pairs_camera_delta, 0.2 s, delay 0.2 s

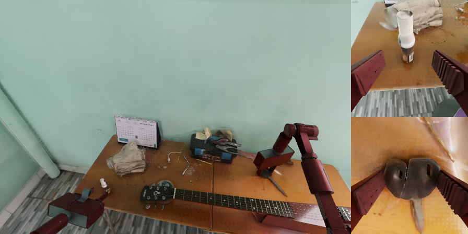R 463 281 863, 1 77 63, 97 -16 18, 65. L -329 325 713, 21 -4 98, 97 16 -20, 60. Base. Camera 781, 0 -77 -64

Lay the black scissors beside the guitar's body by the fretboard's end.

R: position x=-3 y=-11 z=-11 rotation rx=-0.1 ry=-0.3 rz=-0.4 grip=-7 | L: rotation rx=+0.0 ry=+0.0 rz=-0.1 grip=-1 | base forward=+0 left=+0 turn_left=+0.0
